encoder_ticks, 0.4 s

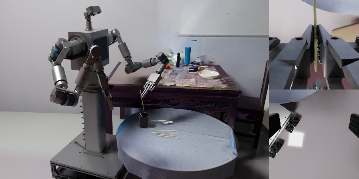R joints 142 -50 -95 -116 66 141 0, 348 -398 351, 22 4 -97, 58 -81 10, 93. L joints -119 -95 109 -82 -60 104 -106, 405 54 269, -30 -73 -61, 92 -38 0, 3. Camera 949 -1612 960, -32 88 -34, 94 34 0
3662,1474,971,726,2796,3653,2047,93,696,964,3283,1110,1368,3234,841,3

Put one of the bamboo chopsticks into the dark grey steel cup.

3662,1474,971,726,2796,3653,2047,93,697,971,3284,1259,1380,3153,976,0
